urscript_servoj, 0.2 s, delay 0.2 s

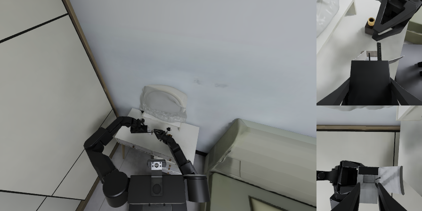R joints -14 9 25 -101 -106 -19 24, 459 20 188, 61 79 2, 1 2 -100, 25. L joints 69 -41 -74 75 71 -56 -41, 475 118 204, 0 -71 -71, -100 -1 2, 50. Camera -78 -11 1206, 63 0 -78, -1 -100 -1
servoj([-0.2506, 0.1573, 0.4431, -1.7641, -1.8467, -0.3257, 0.4110]) # right
rq_move(190) # right
servoj([1.1980, -0.7083, -1.2995, 1.3125, 1.2460, -0.9841, -0.7164]) # left
rq_move(128) # left

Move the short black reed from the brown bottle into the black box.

servoj([-0.2317, 0.1711, 0.4460, -1.7647, -1.8428, -0.3251, 0.4126]) # right
rq_move(188) # right
rq_move(136) # left
